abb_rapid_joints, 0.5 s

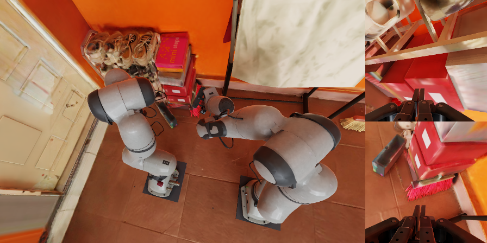R joints 69 4 -22 -150 18 190 -50, 424 113 382, 46 39 -80, 88 -30 37, 5. L joints -3 13 41 -147 -102 119 73, 477 444 319, 77 -41 -49, 33 -41 85, 4. Camera -106 -2 1326, 37 20 -91, 24 -96 -12
T_ROB_R: MoveAbsJ [69.2,3.8,-21.7,-149.7,18.5,189.9,-49.8], vmax, fine, tool0;
T_ROB_R: g_MoveTo 5.0;
T_ROB_L: MoveAbsJ [-2.7,13.5,41.1,-147.2,-102.2,118.8,73.3], vmax, fine, tool0;
T_ROB_L: g_MoveTo 4.1;

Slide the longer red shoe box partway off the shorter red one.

T_ROB_R: MoveAbsJ [69.1,18.5,-21.3,-136.1,13.9,190.3,-53.2], vmax, fine, tool0;
T_ROB_R: g_MoveTo 0.0;
T_ROB_L: MoveAbsJ [4.4,25.2,35.4,-150.6,-123.5,96.9,83.4], vmax, fine, tool0;
T_ROB_L: g_MoveTo 0.1;
